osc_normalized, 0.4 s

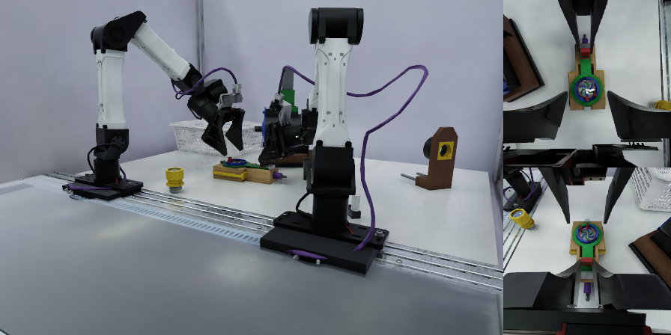R 289 -10 75, -3 96 -27, 100 4 2, 22. L 283 94 91, 2 -82 -57, -100 -2 0, 85. Camera -598 -497 284, 83 50 -23, 51 -86 0

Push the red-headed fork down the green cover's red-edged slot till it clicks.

[-0.008, -0.007, -0.049, -0.026, 0.028, -0.004, 0.99, 0.000, 0.000, 0.000, 0.000, 0.000, 0.000, -0.97]
